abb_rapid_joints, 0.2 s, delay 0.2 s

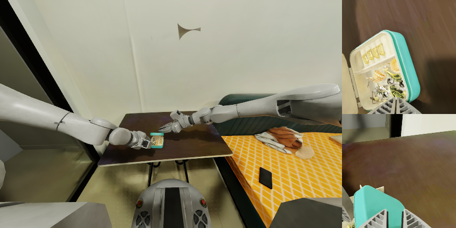R joints 22 -46 -122 -99 73 -1 16, 419 81 111, 26 80 -55, 96 -28 5, 15. L joints -47 61 156 -138 -13 40 -1, 362 160 41, 56 -26 -78, -71 34 -62, 0. Base. Camera -120 22 580, 85 -2 -52, -2 -100 1
T_ROB_R: MoveAbsJ [21.9,-46.1,-121.5,-98.8,73.1,-0.7,16.2], vmax, fine, tool0;
T_ROB_R: g_MoveTo 14.7;
T_ROB_L: MoveAbsJ [-47.3,61.3,155.7,-138.2,-12.8,39.6,-1.3], vmax, fine, tool0;
T_ROB_L: g_MoveTo 0.0;
Set_base [0.0,0.0,0.0];

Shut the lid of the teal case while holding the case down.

T_ROB_R: MoveAbsJ [21.5,-47.1,-121.7,-101.4,74.8,-1.6,14.3], vmax, fine, tool0;
T_ROB_R: g_MoveTo 14.5;
T_ROB_L: MoveAbsJ [-47.0,61.2,155.5,-137.9,-13.0,39.4,-1.4], vmax, fine, tool0;
